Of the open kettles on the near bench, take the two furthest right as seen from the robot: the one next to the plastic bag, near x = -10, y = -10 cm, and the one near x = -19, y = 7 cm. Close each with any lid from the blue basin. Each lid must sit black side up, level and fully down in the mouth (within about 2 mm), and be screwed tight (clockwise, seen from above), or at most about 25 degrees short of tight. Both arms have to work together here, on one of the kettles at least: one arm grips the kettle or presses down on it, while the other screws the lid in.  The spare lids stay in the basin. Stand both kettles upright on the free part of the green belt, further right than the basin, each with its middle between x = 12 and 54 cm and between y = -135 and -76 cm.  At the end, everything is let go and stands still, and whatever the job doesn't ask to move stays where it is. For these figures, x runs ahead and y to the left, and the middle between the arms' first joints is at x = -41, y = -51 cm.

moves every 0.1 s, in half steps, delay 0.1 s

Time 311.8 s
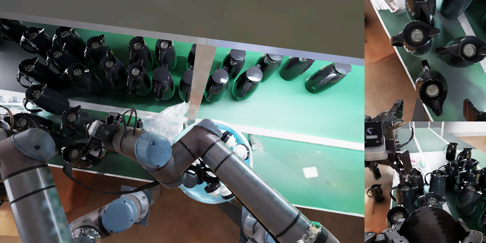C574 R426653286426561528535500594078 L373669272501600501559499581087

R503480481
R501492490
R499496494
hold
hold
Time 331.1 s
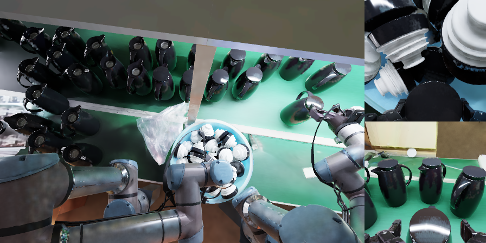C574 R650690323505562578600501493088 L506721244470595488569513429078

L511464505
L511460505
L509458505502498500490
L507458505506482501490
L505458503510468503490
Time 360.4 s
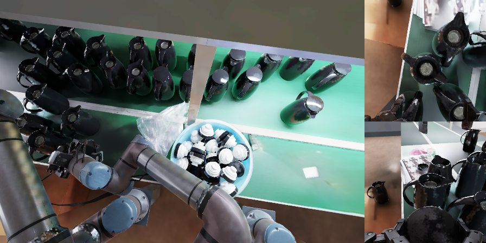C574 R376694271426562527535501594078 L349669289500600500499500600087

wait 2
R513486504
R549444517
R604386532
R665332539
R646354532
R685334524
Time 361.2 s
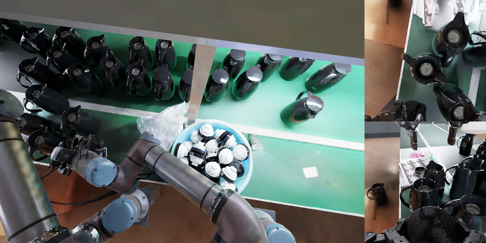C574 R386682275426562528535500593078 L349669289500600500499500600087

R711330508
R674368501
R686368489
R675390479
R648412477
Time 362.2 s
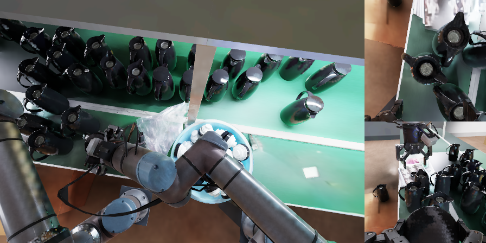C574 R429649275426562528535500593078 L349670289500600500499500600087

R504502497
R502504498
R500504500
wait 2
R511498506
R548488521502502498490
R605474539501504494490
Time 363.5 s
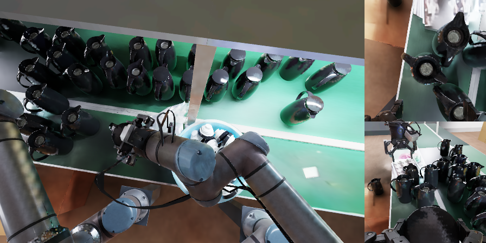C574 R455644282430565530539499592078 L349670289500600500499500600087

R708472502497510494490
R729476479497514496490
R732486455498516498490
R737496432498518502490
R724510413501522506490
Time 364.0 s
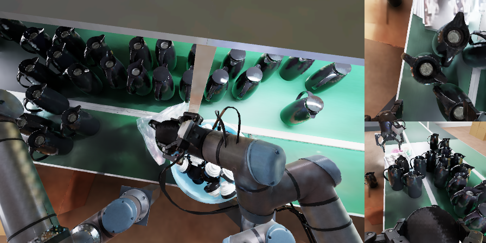C574 R490639282434567533544499590078 L349670289500600500499500600087

R693524406501522508490
R653534409503522510490
R614540421506522511490
R580538438505518509490
R552532456505514507490
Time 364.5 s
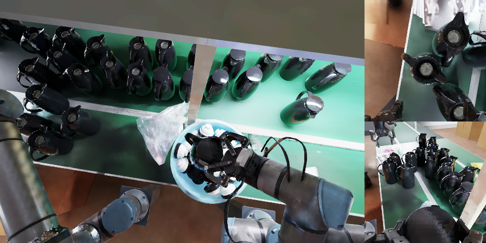C574 R518642269436564541554500584078 L349670289500600500499500600087

R531522473505510505490
R516512486503506504490
R507506493
R504502497
hold
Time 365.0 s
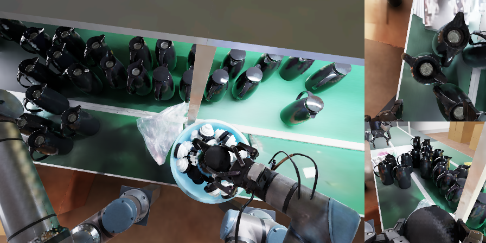C574 R523645264436562546558500581078 L349670289500600500499500600087

hold
R507500509500502500490
R525500537500510498490
R554500577497520496490
R593500626497534494490
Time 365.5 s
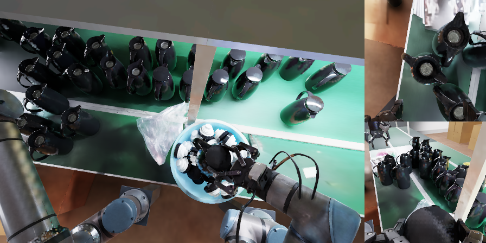C574 R524645265437562547560500580078 L349670289500600500499500600087

R636502670495546495490
R677504707495560495490
R650504668497550494490
R680510684497556496490
R710516692499564496490
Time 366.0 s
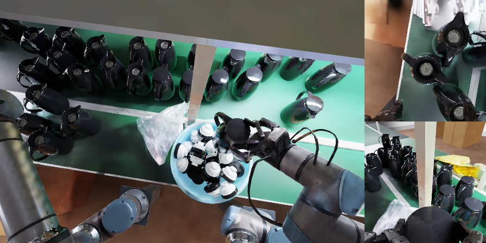C574 R543646289450564558576500565078 L349670289500600500499500600087

R672514653500552498490
R704520665502560498490
R726526664502564500490
R684522629502552500490
R705528630504556501490
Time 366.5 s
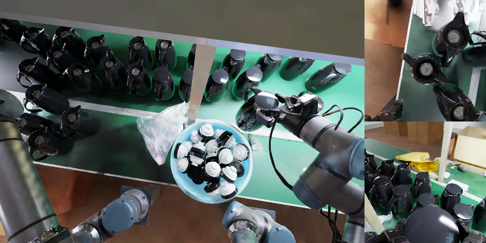C574 R572649314471565570592500539078 L349670289500600500499500600087

R709532619506556501490
R714534611508556501490
R698532595508552501490
R656526571506540501490
R606516545504526501490
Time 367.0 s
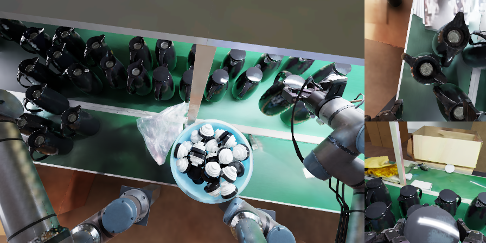C574 R602654332491563577599500511078 L349670289500600500499500600087

R563508527504516501490
R533504516502508500490
R517500508
R509498505
R505498503
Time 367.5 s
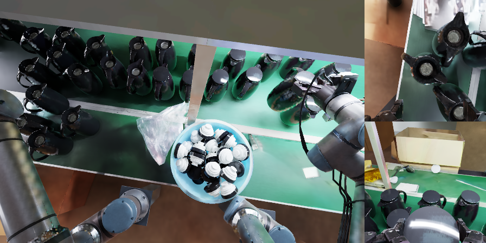C574 R612656336498562578600500503078 L349670289500600500499500600087

R503498504
hold
hold
hold
hold
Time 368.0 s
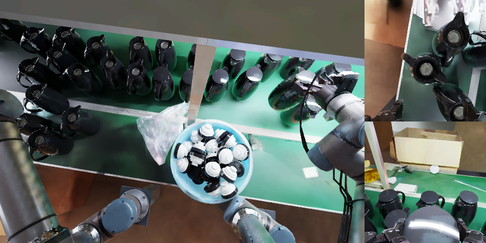C574 R613656336498562579600500502078 L349670289500600500499500600087

hold
R500512502
R505544507
R510592513
R510644515
R508682511
R503704504
R495704491
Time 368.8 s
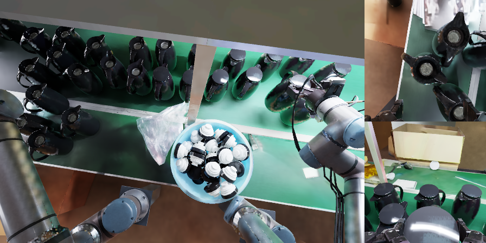C574 R614670338498562579600500502078 L349670289500600500499500600087

R488684484
R487642480
R488596484
R492556487
R495530493
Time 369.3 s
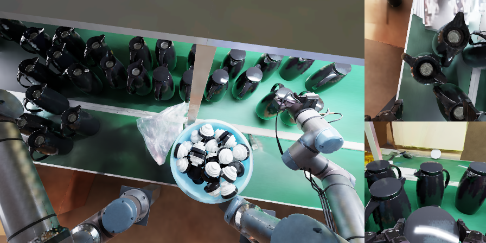C574 R613694337498562579600500502078 L349670289500600500499500600087

R497516494
R497508496
R500506498
R500504498
hold
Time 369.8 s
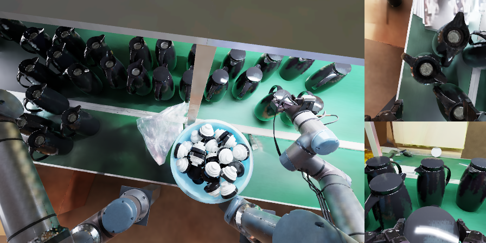C574 R613697336498562579600500502078 L349670289500600500499500600087

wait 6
R500508500
R500516500
R500520500
R500520500
R500518500
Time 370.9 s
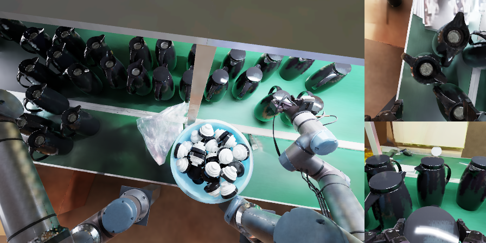C574 R613699336498562579600500502078 L349670289500600500499500600087

R500516500
R500512500
R498508500
R498506500500500500514
R500506498500500500510
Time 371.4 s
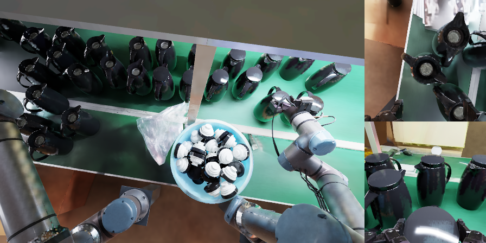C574 R613700336498561579600500502078 L349670289500600500499500600087

R500506498498500500510
R500504498498500500510
R499496492498500500510
R500486486
R501476480
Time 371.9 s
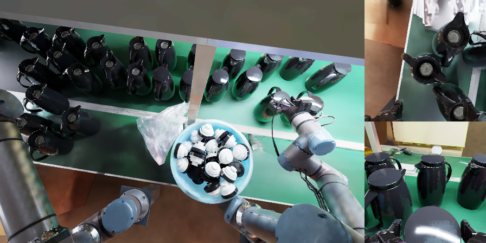C574 R613701336498562579600500503088 L349670289500600500499500600087

R501472476
R498470472
R498468472
R500468472
R500468472
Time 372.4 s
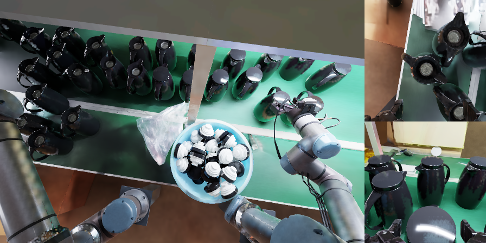C574 R613696333498562579600500502088 L349670289500600500499500600087

R500468472
R500468472
R500468470
R500468470
R500468470
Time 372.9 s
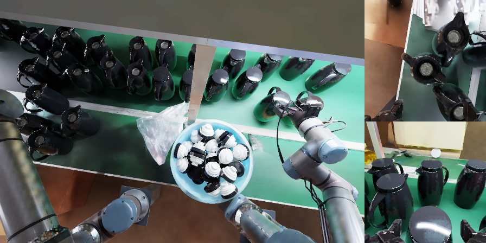C574 R613691328498562579600500502088 L349670289500600500499500600087

R500468472
R499476478
R498482486
R499490492
R499496496
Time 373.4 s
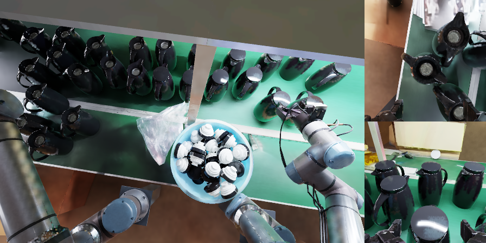C574 R613687325498562579600500502088 L349670289500600500499500600087

hold
hold
hold
hold
hold
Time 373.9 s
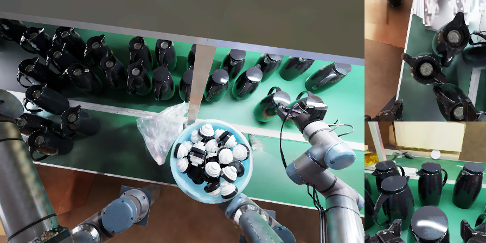C574 R613687324498562579600500502088 L349670289500600500499500600087

hold
hold
hold
hold
hold
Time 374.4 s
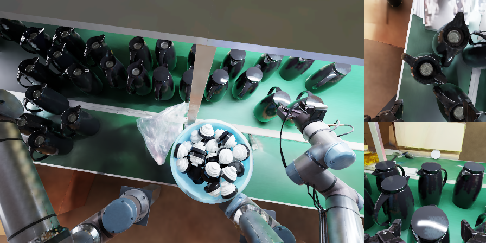C574 R613687324498562579600500502088 L349670289500600500499500600087

hold
hold
hold
hold
hold
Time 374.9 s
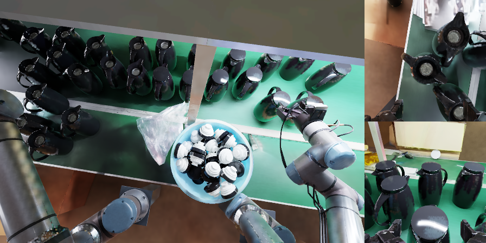C574 R613687324498562579600500502088 L349670289500600500499500600087

done
